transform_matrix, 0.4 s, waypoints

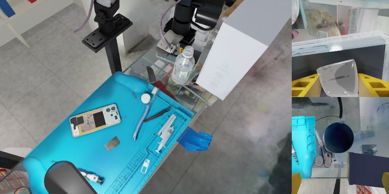R 276 -355 313, 50 0 -86, -1 -100 0, 94. L 276 395 37, 0 0 -100, -99 -10 0, 41. Camera 493 -36 560, -29 35 -89, 76 65 1
right matrix: 0.864 -0.009 0.503 0.276 -0.009 -1.000 -0.002 -0.355 0.503 -0.002 -0.864 0.313; gripper: 0.094
left matrix: 0.104 -0.995 0.001 0.276 -0.995 -0.104 -0.004 0.395 0.004 -0.001 -1.000 0.037; gripper: 0.041

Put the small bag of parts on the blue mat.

right matrix: 0.864 -0.009 0.503 0.276 -0.009 -1.000 -0.002 -0.355 0.503 -0.003 -0.864 0.314
left matrix: 0.166 -0.986 0.027 0.279 -0.986 -0.166 0.006 0.395 -0.001 -0.027 -1.000 0.089; gripper: 0.037
